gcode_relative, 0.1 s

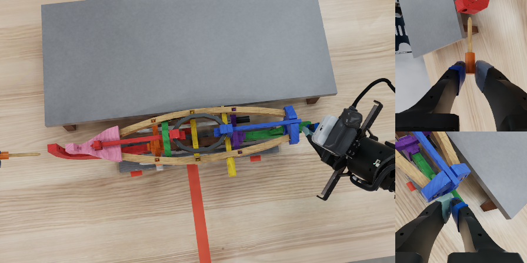R 305 -188 104, 62 50 -61, 75 -60 27, 0. L 306 294 155, 45 -56 -70, -72 24 -65, 10. Camera 130 14 824, 26 -3 -97, -12 -99 0

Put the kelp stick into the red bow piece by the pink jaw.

T2 G91 G1 X2.0 Y-0.6 Z1.3 A-0.3 B-0.3 C0.2 S0.0
